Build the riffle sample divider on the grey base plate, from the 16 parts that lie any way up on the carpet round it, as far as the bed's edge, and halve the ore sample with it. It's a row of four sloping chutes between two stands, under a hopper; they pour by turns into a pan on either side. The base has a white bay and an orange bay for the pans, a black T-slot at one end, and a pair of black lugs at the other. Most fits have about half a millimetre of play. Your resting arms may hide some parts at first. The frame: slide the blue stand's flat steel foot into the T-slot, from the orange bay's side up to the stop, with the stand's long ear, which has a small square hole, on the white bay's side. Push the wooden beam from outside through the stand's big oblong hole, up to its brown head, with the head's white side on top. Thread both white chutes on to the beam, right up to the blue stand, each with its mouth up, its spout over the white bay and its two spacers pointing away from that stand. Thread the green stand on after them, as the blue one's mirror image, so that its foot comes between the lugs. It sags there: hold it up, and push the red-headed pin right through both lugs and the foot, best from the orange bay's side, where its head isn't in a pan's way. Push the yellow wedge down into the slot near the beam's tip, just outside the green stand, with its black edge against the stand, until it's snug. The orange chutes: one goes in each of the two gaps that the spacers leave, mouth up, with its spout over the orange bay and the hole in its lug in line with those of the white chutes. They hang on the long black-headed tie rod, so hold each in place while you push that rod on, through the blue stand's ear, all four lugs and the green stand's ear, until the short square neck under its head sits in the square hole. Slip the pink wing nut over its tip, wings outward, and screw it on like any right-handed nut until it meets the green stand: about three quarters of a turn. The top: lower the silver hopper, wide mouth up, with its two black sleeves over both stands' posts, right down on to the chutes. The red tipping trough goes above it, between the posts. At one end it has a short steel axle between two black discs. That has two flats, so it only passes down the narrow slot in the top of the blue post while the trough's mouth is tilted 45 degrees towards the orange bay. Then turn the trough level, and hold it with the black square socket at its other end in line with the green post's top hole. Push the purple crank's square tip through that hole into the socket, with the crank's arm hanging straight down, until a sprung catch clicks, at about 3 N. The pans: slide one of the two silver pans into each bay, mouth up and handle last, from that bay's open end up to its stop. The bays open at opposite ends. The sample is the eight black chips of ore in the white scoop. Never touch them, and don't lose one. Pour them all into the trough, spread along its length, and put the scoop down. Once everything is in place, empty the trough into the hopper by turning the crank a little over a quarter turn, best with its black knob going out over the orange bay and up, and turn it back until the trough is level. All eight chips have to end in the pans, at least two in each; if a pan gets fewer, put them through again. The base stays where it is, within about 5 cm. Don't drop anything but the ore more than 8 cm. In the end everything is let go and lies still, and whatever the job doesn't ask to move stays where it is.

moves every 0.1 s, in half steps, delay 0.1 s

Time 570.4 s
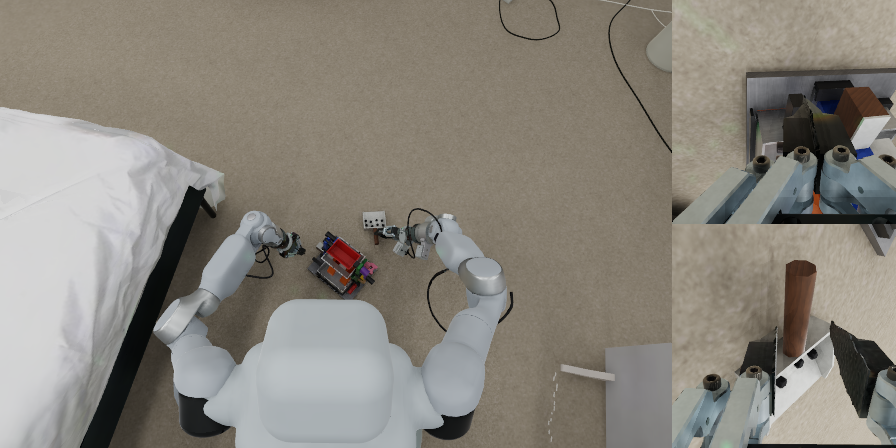C570 R537867373435572523428432509034e589745295 L472856350543590498552477583000e402765273

R493518496
R497514497
R497516497
R496516498
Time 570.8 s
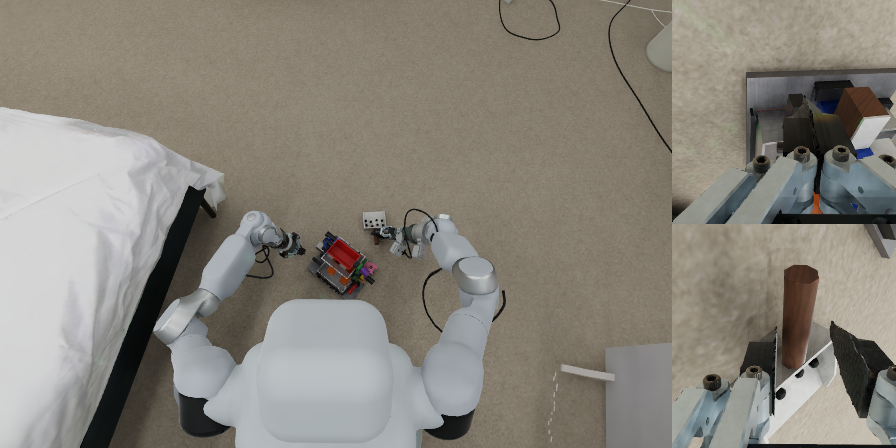C570 R535869374435572523428432509034e585747296 L472856350543590498552477583000e402765273

R496516496e481502509
R500512494e491498508
R507508496
R506500503
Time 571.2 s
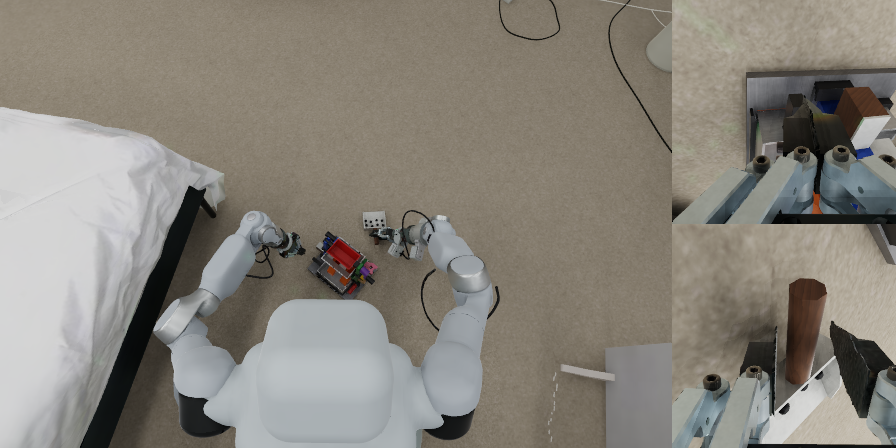C570 R534871373435573522427432510034e583748297 L472856350543590498552477583000e402765273

hold
hold
R503502500500500500473
R503502500500500500473
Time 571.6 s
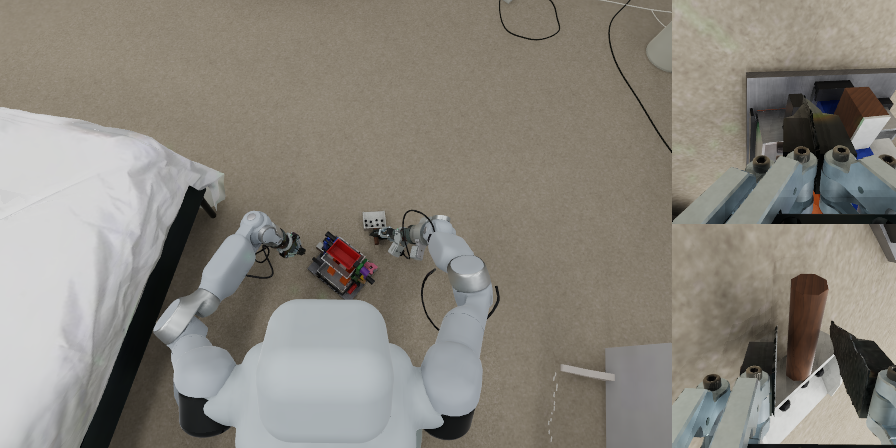C570 R535871374435572523427432510025e583748297 L472856350543590498552477583000e402765273

R500502497500500500482
R499502496500500500491
R499502496500500500491
R500500497500500500491
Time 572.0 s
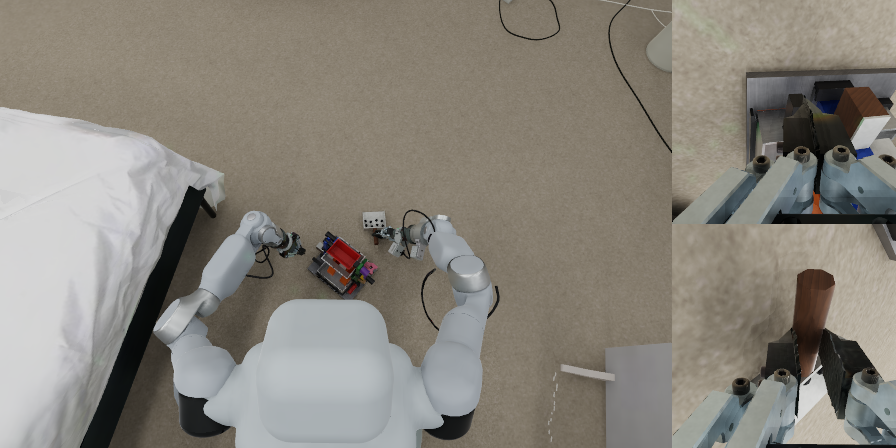C570 R535871374435573523427432509016e583748297 L472856350543590498552477583000e402765273

hold
hold
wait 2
R499484501
R499466501
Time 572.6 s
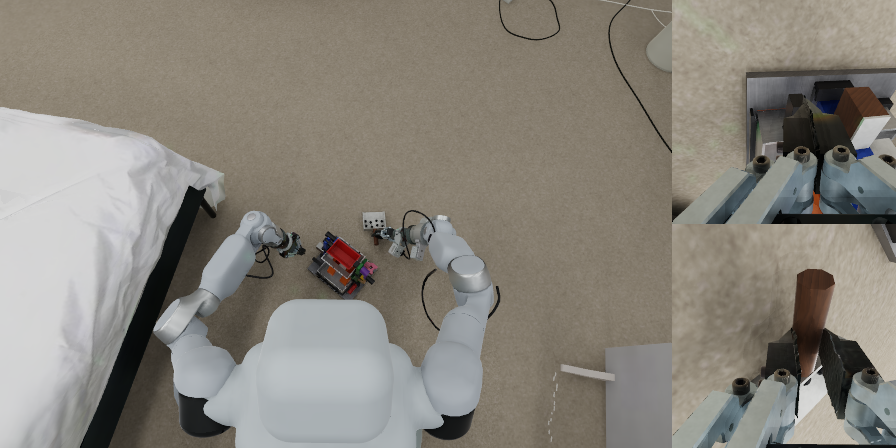C570 R535871373436573522427433510016e586746297 L472856350543590498552477583000e402765273

R497440506
R491424508
R489448505
R487478504
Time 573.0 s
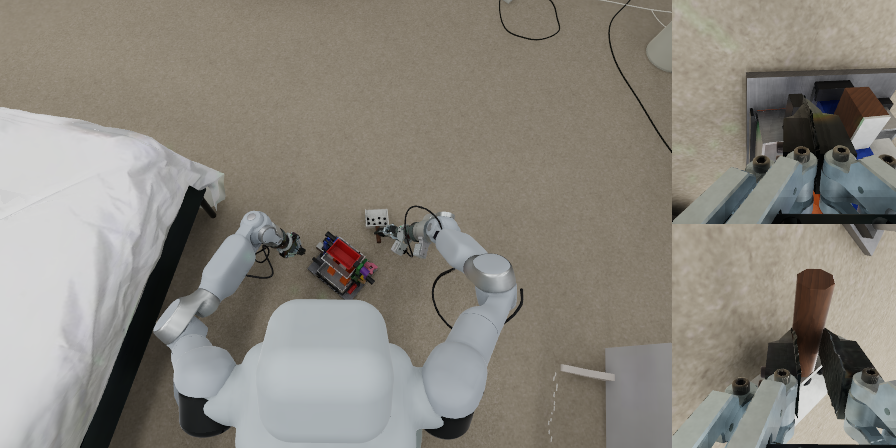C570 R536860373436573523427432510016e595739296 L472856350543590498552477583000e402765273

R492496500
R497498503
R497498503
R497498503
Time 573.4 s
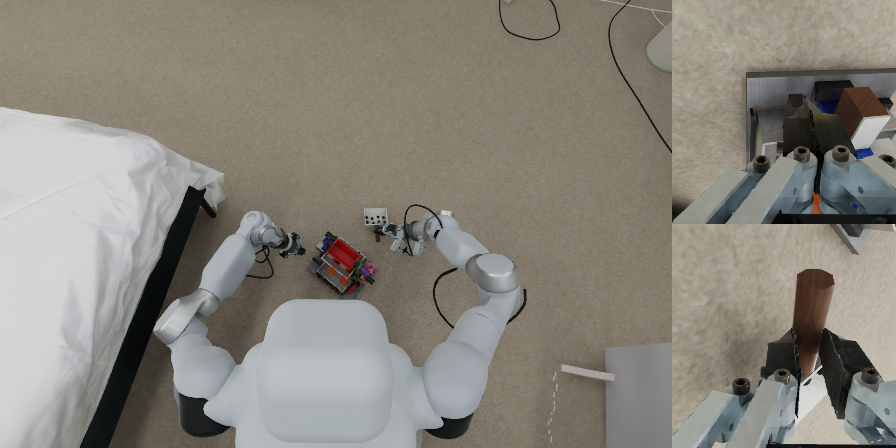C570 R535860373435573523427432510016e596738296 L472856350543590498552477583000e402765273

R499498501
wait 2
R496464496500504500490 L516454502507514499540
R492432491500510500490 L531408504516528499540
R482410490501510504490 L545380510520534498540
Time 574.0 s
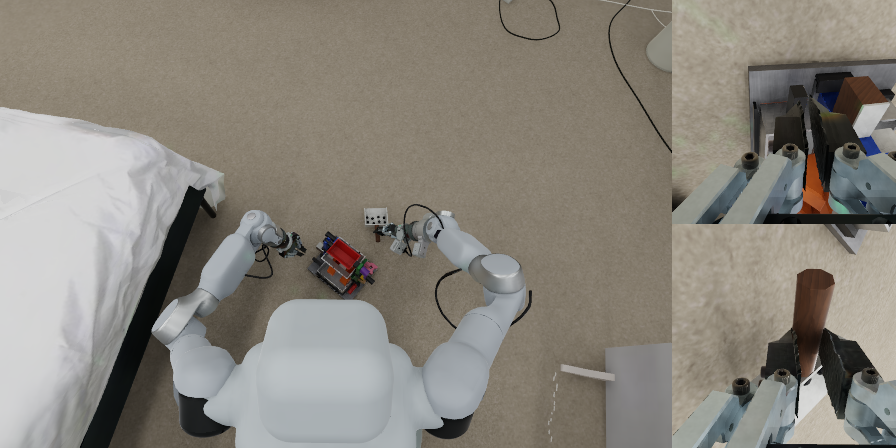C570 R536855373437574525427433513016e601734294 L474848350542591498559474577027e400763274

R471410484501506504490 L548380504520536498540
R471412484500506503490 L545384504520536498540
R475410485500508503490 L542384504520536498540
R475412485500508503490 L541384505520534501535
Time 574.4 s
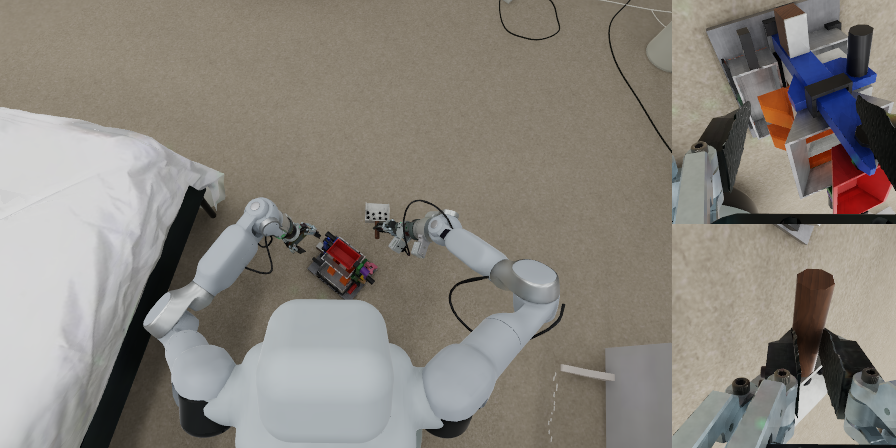C570 R533838370439573529428433518016e613725287 L482824350543590499575465556079e397758279

R474414481500508503490 L541384505520534501522e480450552
R468418475501510501490 L545384504520536498510e479440559
R463420469501510501490 L539386507521536499500
R453432459500510503490 L525432503513522502500
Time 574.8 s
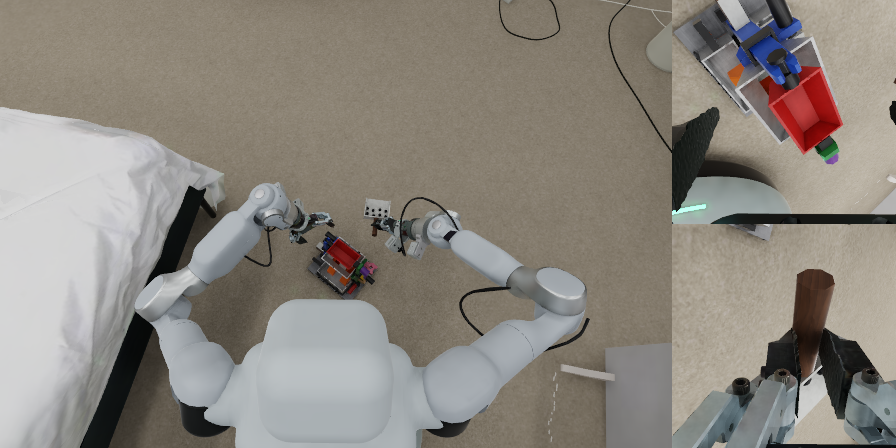C570 R529822366441573534430433525016e620718281 L490801351543590501586459531101e394749287

R452440458500510503490 L510478502506506500500e485464522
R464462465500506503490e512500475 L502502496e476462515
R463468464501506501490e509506478 L496502498
R459474454500512500490
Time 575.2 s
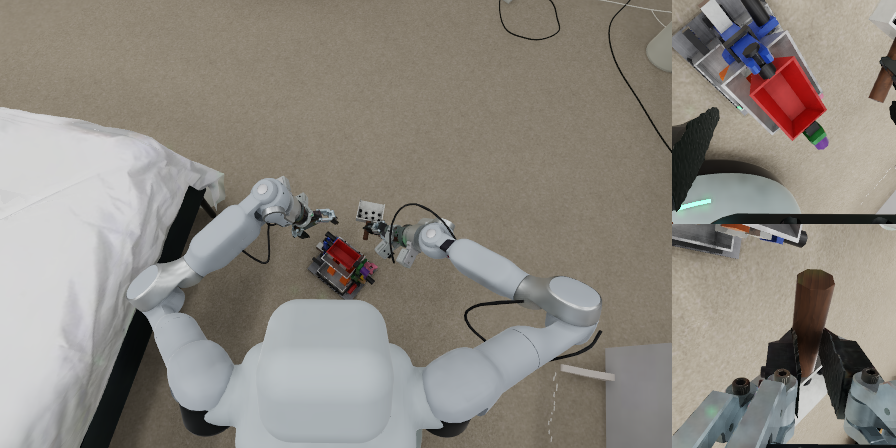C570 R523814360444573540433432530016e623716276 L491798352543590502587458527101e392743292

R457480455499506501490 Le488476511
R456486454499506501490 Le484468512
R457490452500512500490
R457492449
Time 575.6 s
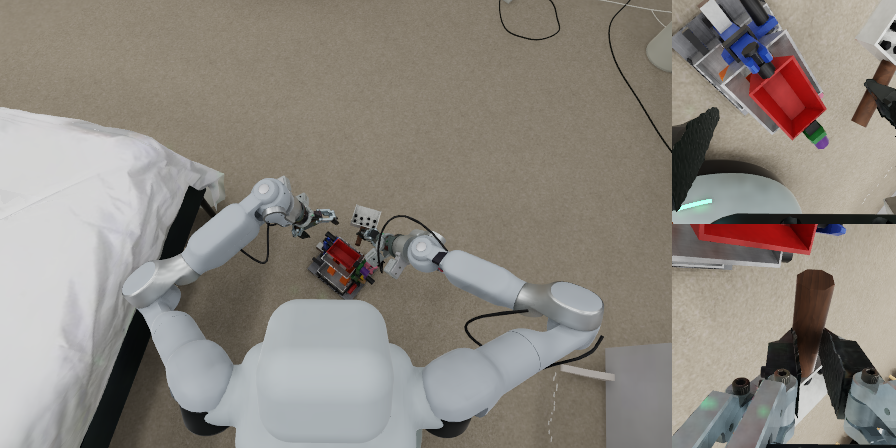C570 R515810352448573544435432535016e623717275 L491798352543590502587458527101e390741293

R455498446499504501490
R456502448500510500490 Le490476510
R453502448 Le488474511
R456502448497504503490
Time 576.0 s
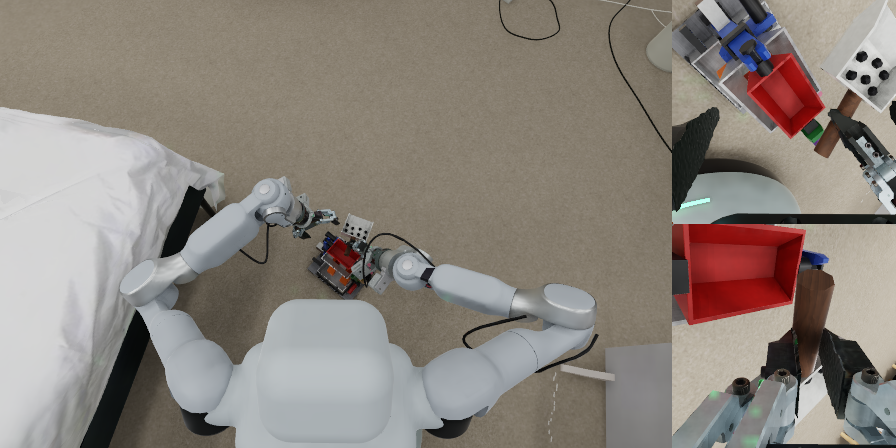C570 R506810343449572546437432538016e622721275 L491798351543590502587458527101e390739293

R457500449500510500490e483540502
R456502448499506501490e484538498
R455498449497508503490
R456498454499512501490
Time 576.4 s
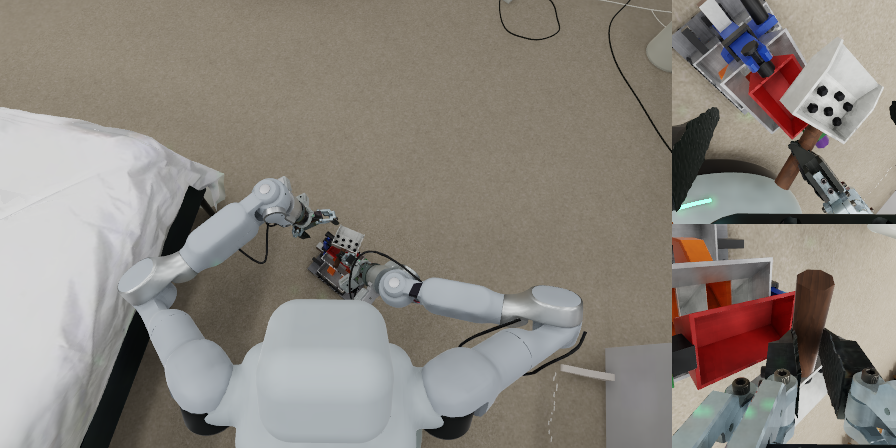C570 R501810336454573551440432543016e618728276 L491798351543590502587458527101e389738294

R455498452497506503490
R463502455494510503490e475554488 Le496486507
R471502464494518503490e471566478 Le496486507
R464500459493518507490
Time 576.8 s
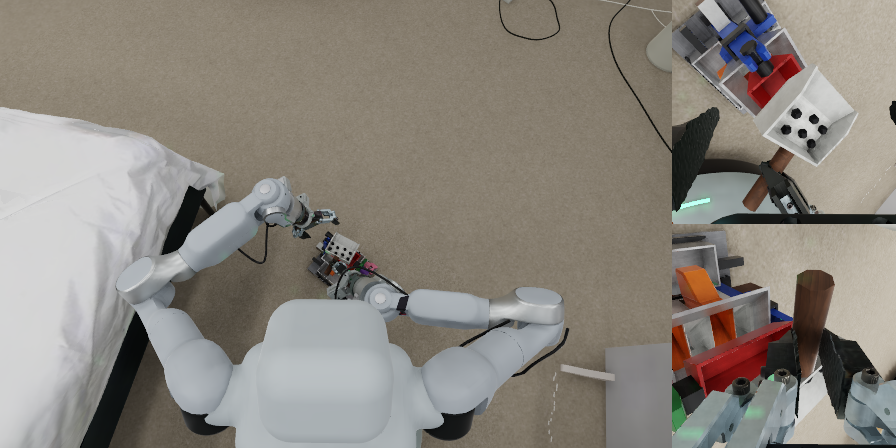C570 R493811328458573553446432550016e613737275 L491798351543590502587458527101e389737294

R471498470494514506490
R484498480496506504490
R490504487494506506490
R492508491496508504490e487538457
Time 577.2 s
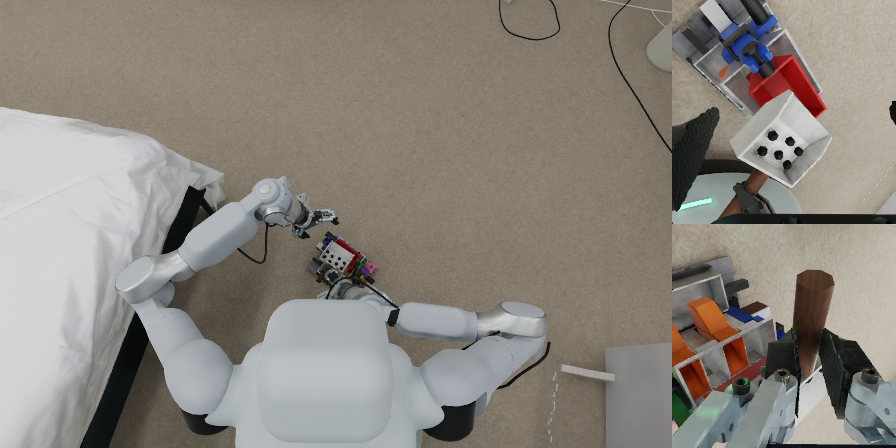C570 R490810324459574554451432555016e609748269 L491798351543590502587458527101e388736295

R490512487494508506490e483542453
R492514486493508504490
R495512491494508503490
R492510491496506504490e483532459
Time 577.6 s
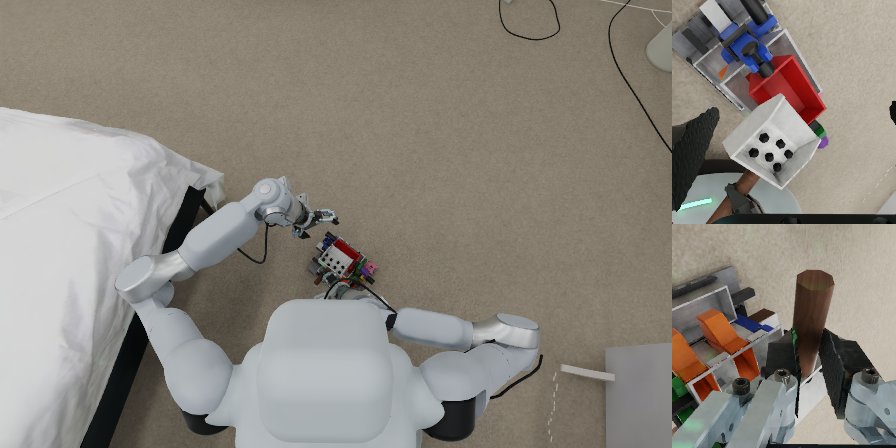C570 R487812322460574553456433560016e606754262 L491798351543590502587458527101e388736295

R496510493496506504490e484532451
R500508494496504501490
hold
hold
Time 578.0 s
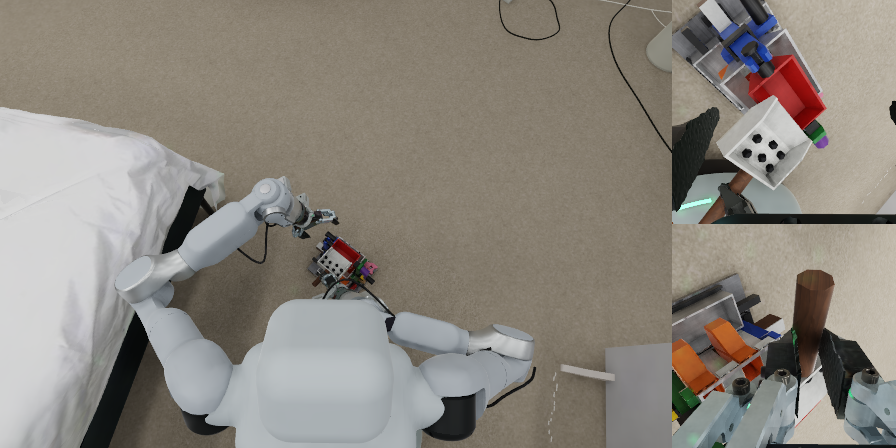C570 R487814321460575553459434563016e604757257 L491798351543590502587458527101e388736295

hold
R501500504487498510490
R503498509474498519490
R516484526474502522490e515494469
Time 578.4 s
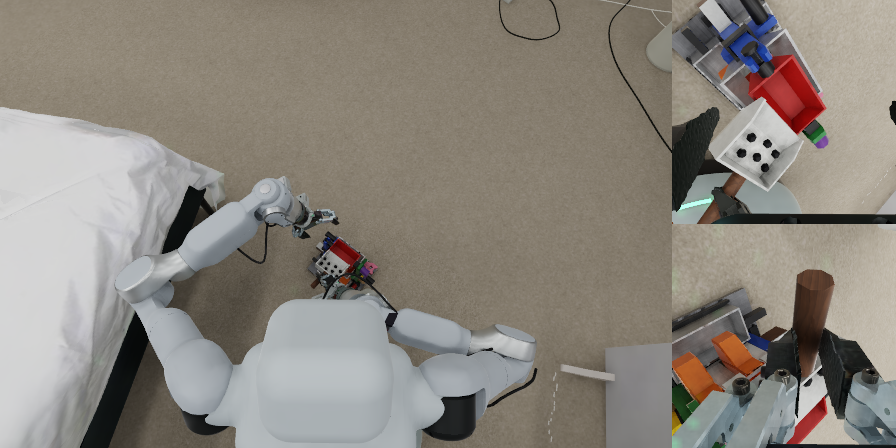C570 R486814320454577544462438569016e606756256 L491798351543590502587458527101e388736295

R516478523474502522490e511498468
R519476520471502522490
R519474523474502522490
R521478525480504516490
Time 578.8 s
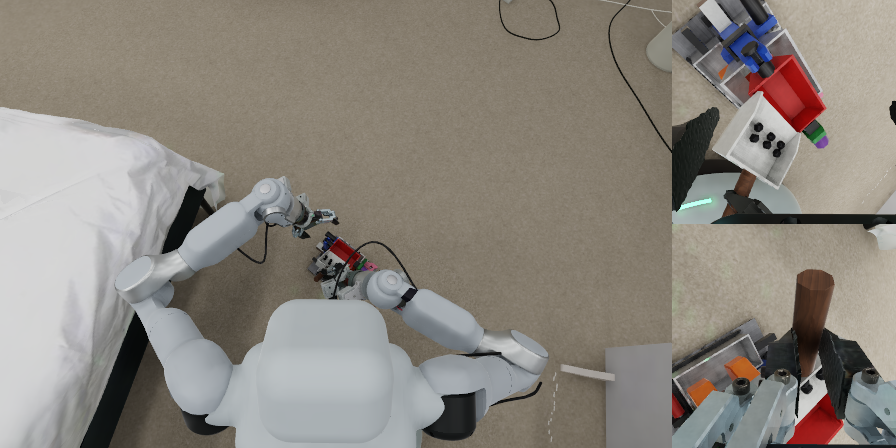C570 R488809323440575527472448581016e608755253 L491798351543590502587458527101e388736295

R518484519483502514490
R512486516483500514490
R516486520484502512490
R516486520484502512490
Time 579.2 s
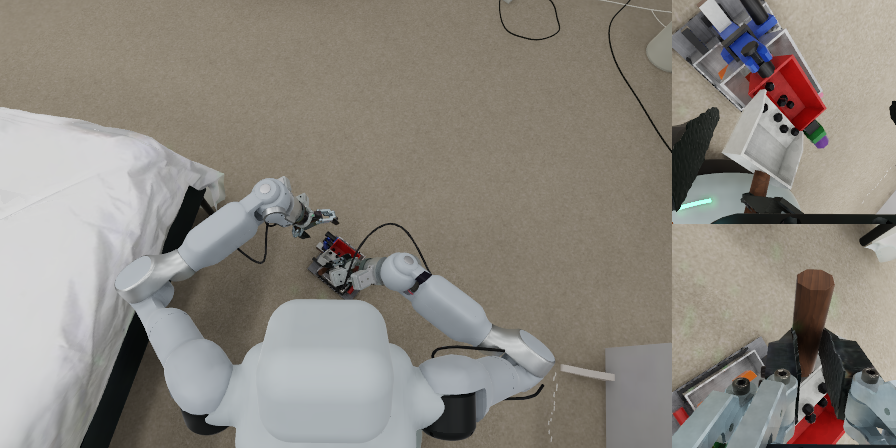C570 R489805325432571518478457587016e610753253 L491798351543590502587458527101e388736295

R515488519484502512490
R516488520484502512490
R515488519483502514490
R516490520483502514490
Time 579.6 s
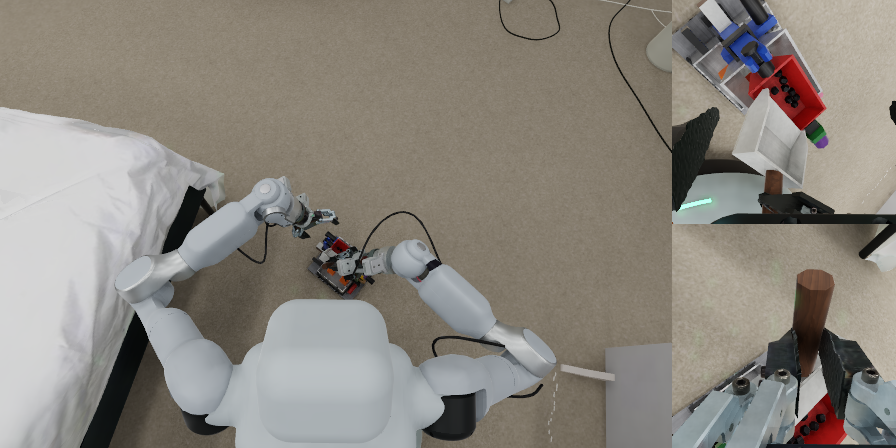C570 R492802327425565509482466592016e610753254 L491798351543590502587458527101e388736295

R515490519484500512490
R514490520484500512490
R514490520483502514490
R515494519484502512490
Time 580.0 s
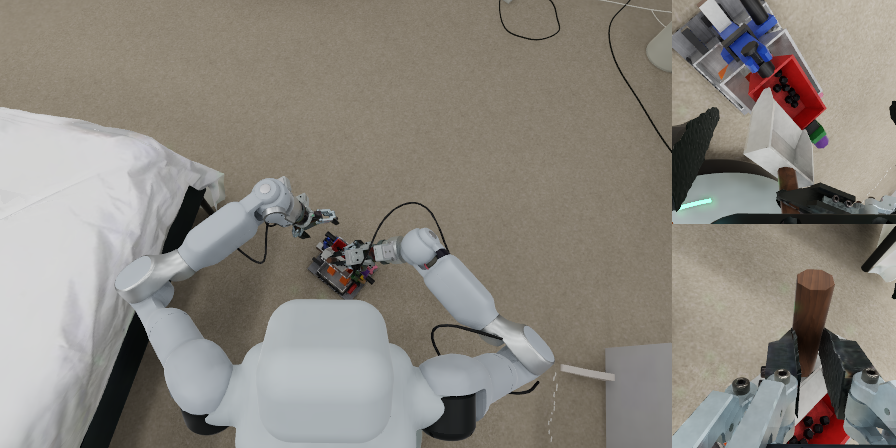C570 R494800330419558501485477596016e608754256 L491798351543590502587458527101e388736295

R514496517488500511490
R509496516490500510490
R509496516488502508490
R510494513488502508490
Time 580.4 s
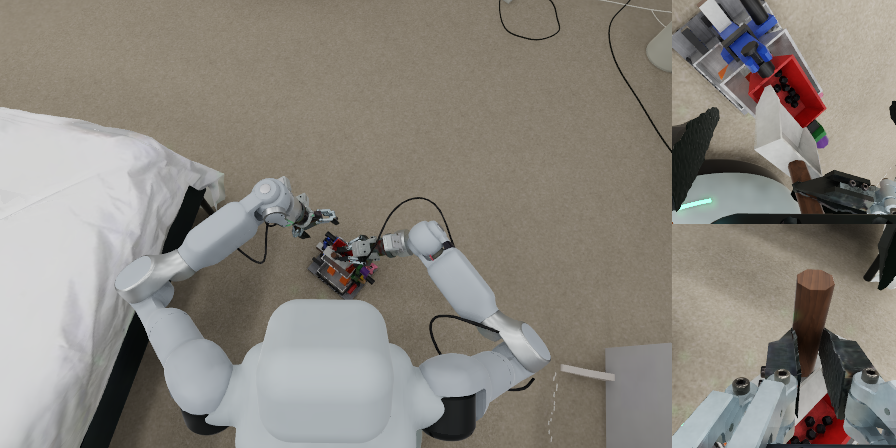C570 R496799332415552496486485598016e607755257 L491798351543590502587458527101e388736295

R510494513490500510490
R507498510494500506490
R504500507
hold
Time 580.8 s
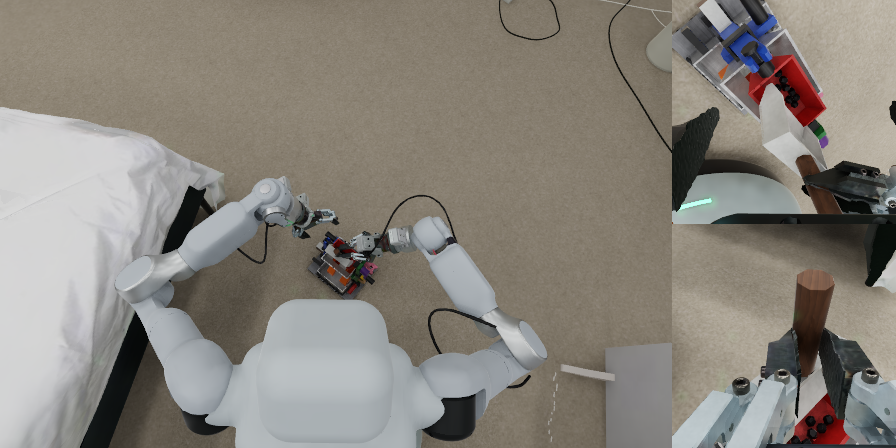C570 R497799333413548494487489599016e607755258 L491798351543590502587458527101e388736295

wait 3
R495476491512500492490
R489456483522502482490
R515424481519500488490
R544410483510498496490
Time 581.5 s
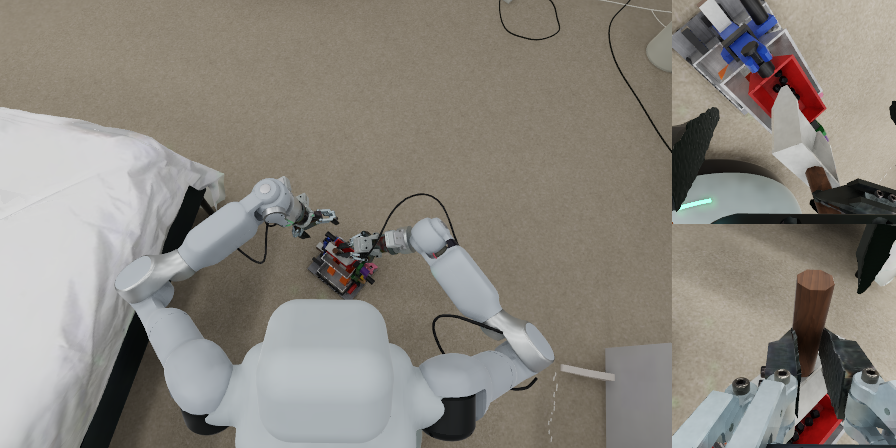C570 R497790331416555500487480597016e611751257 L491798351543590502587458527101e388736295

R566460506513498490490
R565510513517496486490
R559530513517498486490
R555544517517500486490
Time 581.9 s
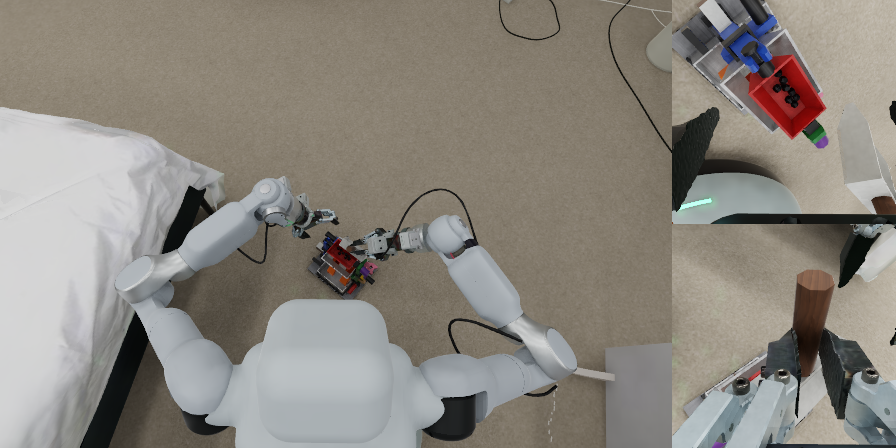C570 R511787334421561505484470594016e617744253 L491798351543590502587458527101e388736295

R548554515517498486490
R543560514517498486490
R530544508512500489490
R530544505510498490490
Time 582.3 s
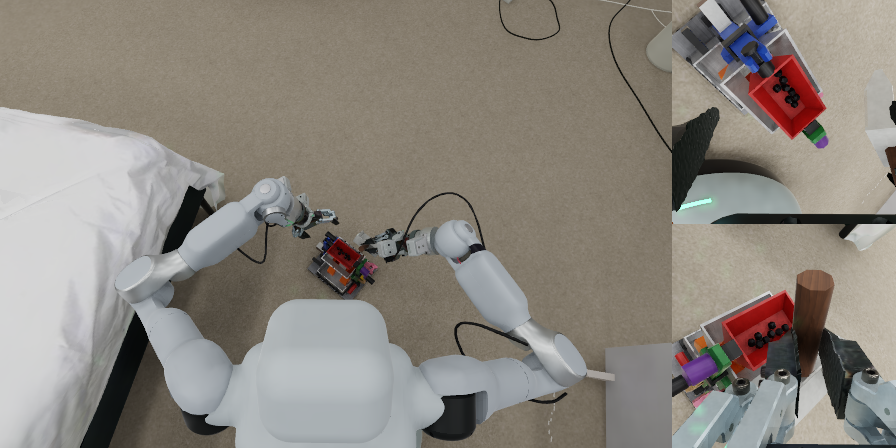C570 R519797338427567513480461590016e619741250 L491798351543590502587458527101e388736295

R538552511516496488490
R546564514516498485490e501504480
R530546505510500490490e498506483
R530542508512500492490
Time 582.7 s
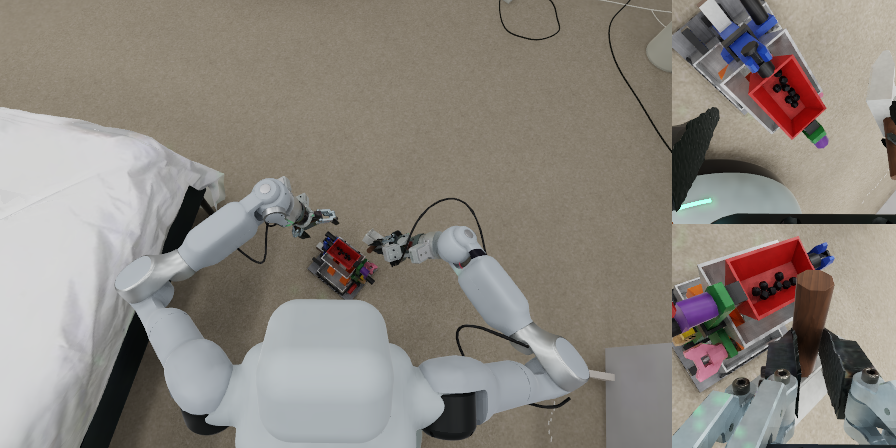C570 R526807341433571519474453584016e620741247 L491798351543590502587458527101e388736295

R538550514517498486490
R546562514516498485490
R528544504510498490490
R530546505510500490490
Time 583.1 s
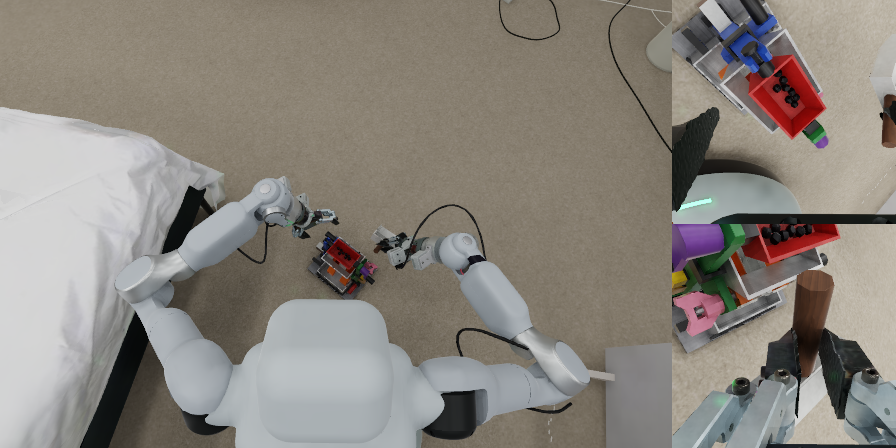C570 R534815345439574527469446578016e620741245 L491798351543590502587458527101e388736295

R538552511516498488490
R545564510517498486490
R530546502510498490490
R530546502510498490490
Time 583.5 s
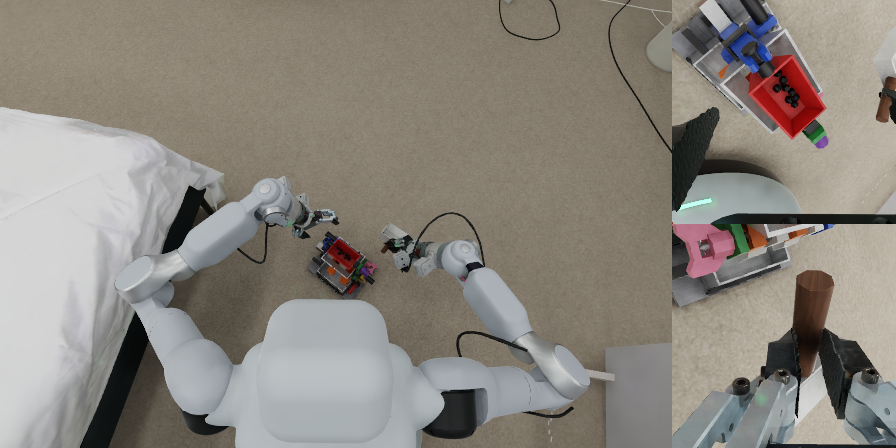C570 R542825348445576535463440571016e620742243 L491798351543590502587458527101e388736295

R536552512516498488490
R544566508515498486490
R527548502510498490490
R528546504510498490490
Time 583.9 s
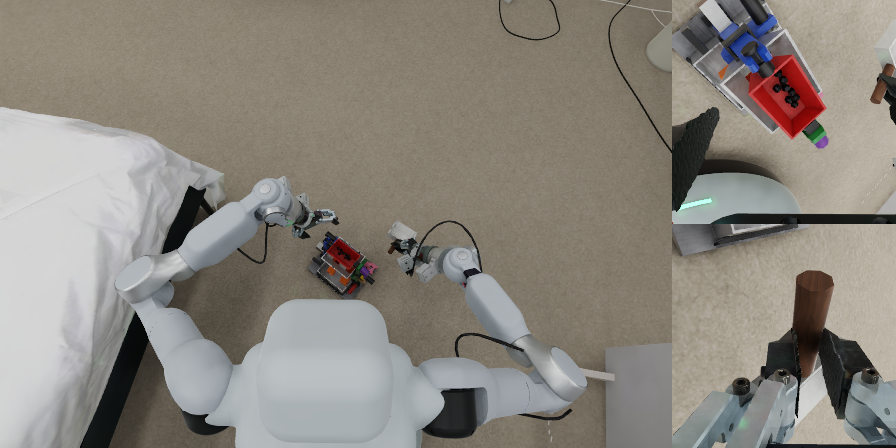C570 R549834352451575543456435563016e619744241 L491798351543590502587458527101e388736295

R535554511516498488490
R544566508517498486490e483524488
R531550501509500492490e486520488
R520552506506500494490
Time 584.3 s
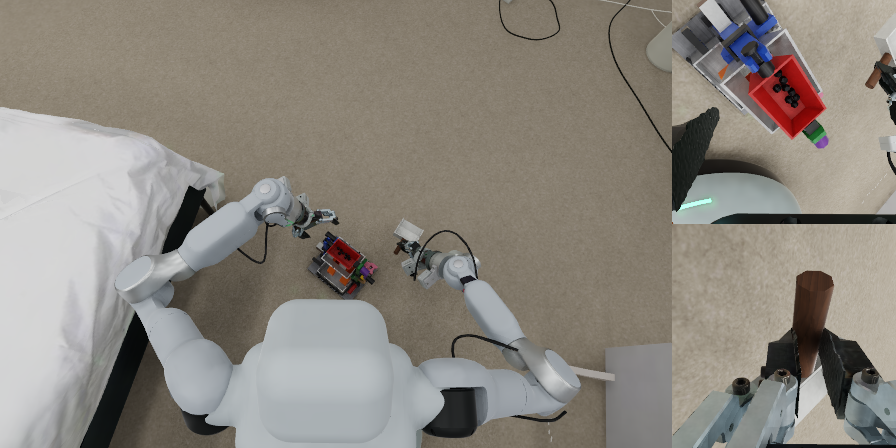C570 R555844354456574551450433555016e616747241 L491798351543590502587458527101e388736295

R515558522510498493490
R514570520509500492490
R511550512504500493490
R501540510
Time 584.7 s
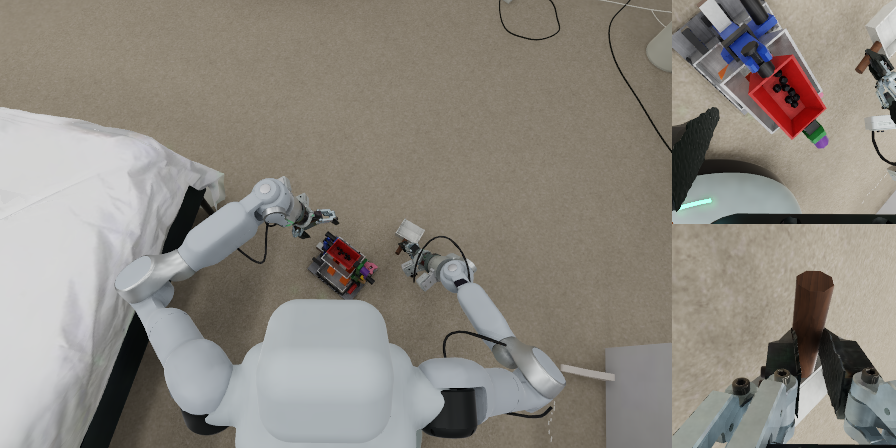C570 R558854358459573555446432550016e611753243 L491798351543590502587458527101e388736295

R493536515
R490536512
R493530507
R496524507
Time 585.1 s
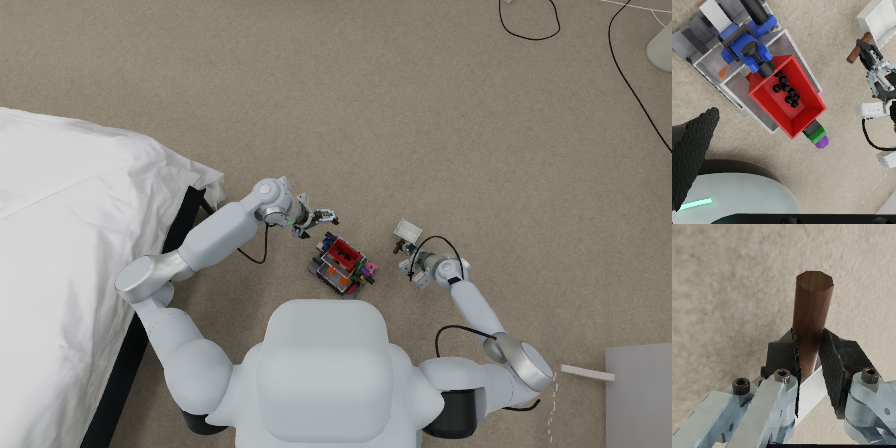C570 R557860362460573556446432550016e607757246 L491798351543590502587458527101e388736295

R494518506
R496516504
R496516504
R494516503
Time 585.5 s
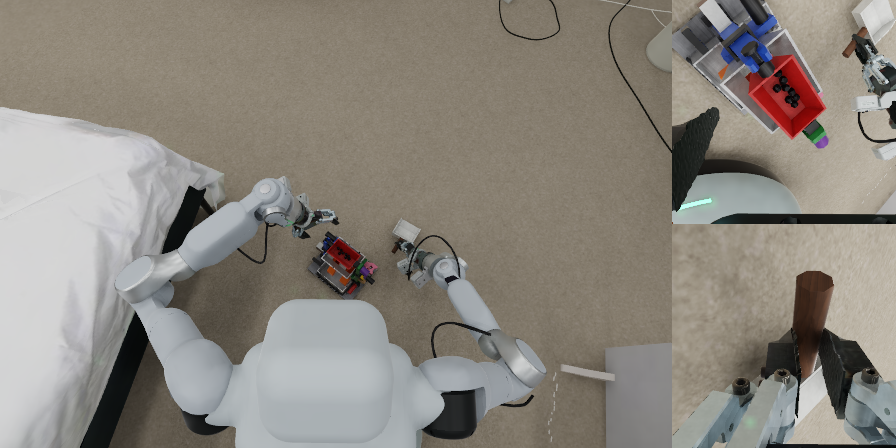C570 R556863363460573556446432550016e605758248 L491798351543590502587458527101e388736295

R494514503
R497510500
R499506499
R499504499
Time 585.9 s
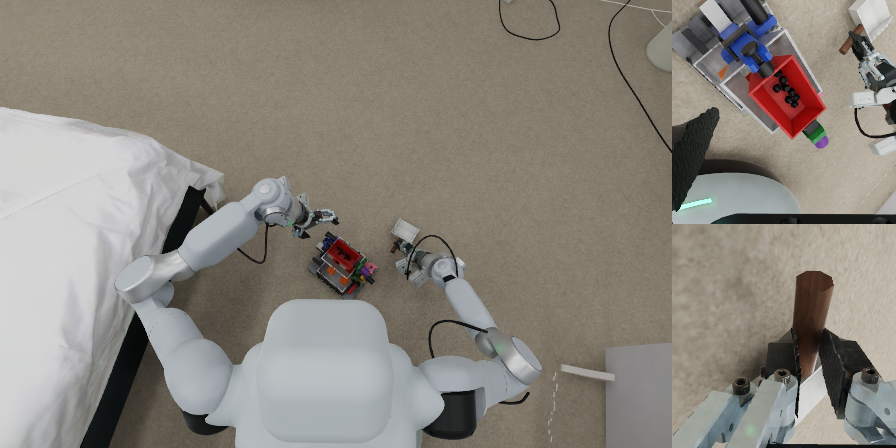C570 R556865363460573556446432550016e604759249 L491798351543590502587458527101e388736295

hold
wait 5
R500508500
R500514500
R501518499
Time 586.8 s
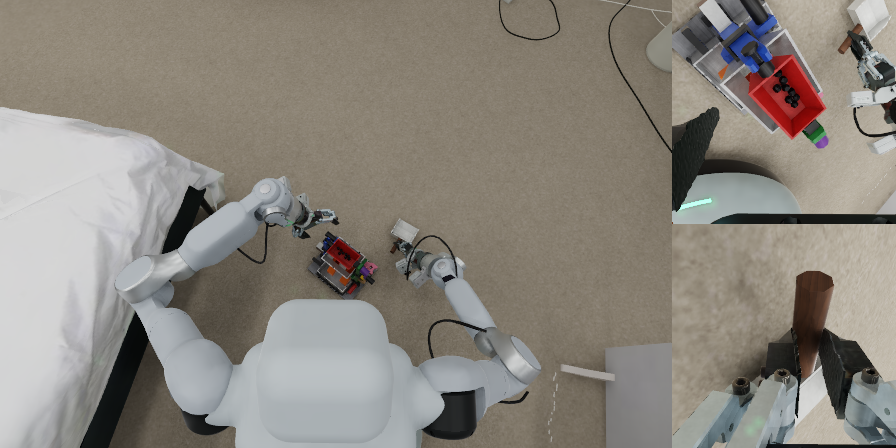C570 R555867363459573556446432549016e603760249 L491798351543590502587458527101e388736295

R501516499
R503514500
R500512500
R500512500
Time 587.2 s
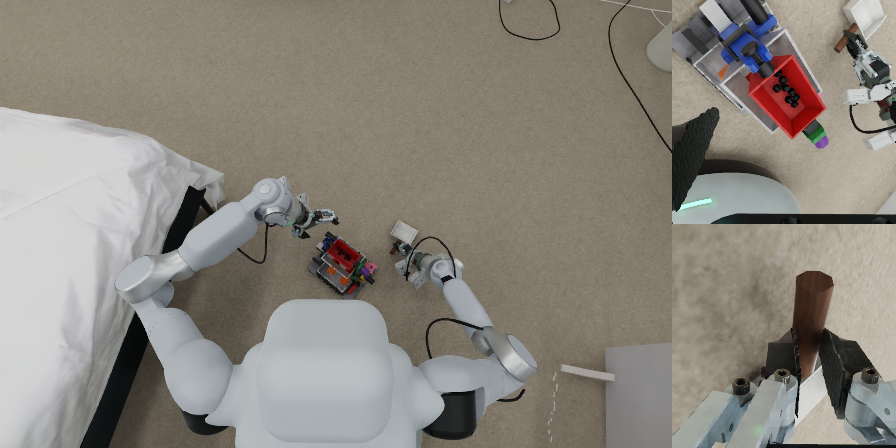C570 R555870363460573555446432550016e602761250 L491798351543590502587458527101e388736295

R500508500
R503504500
hold
hold
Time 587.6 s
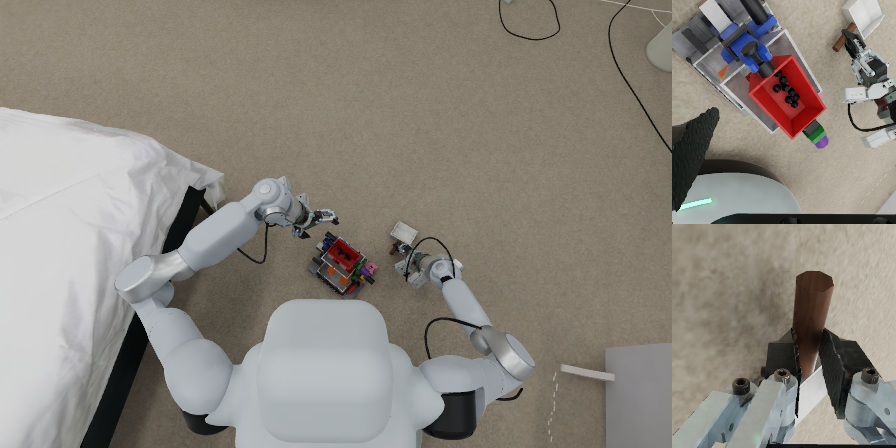C570 R555871363460573555446432550016e601761251 L491798351543590502587458527101e388736295

hold
R500500500500500500516
R500500500500500500516
R500500500500500500513
